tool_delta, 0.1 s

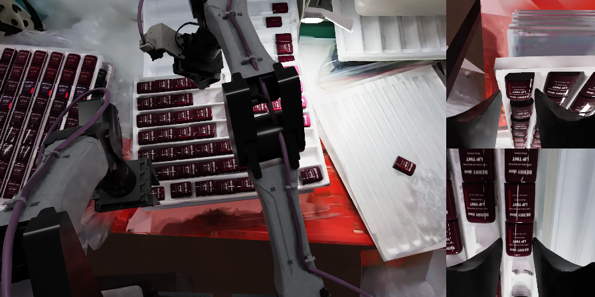R -78 677 443, -49 87 -5, -11 -1 99, 33. L -165 682 183, 1 100 -1, -10 1 99, 37. Camera 800, -3 93 38, 100 4 0

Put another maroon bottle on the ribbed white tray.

R500500500500500500488 L500500500500500500499
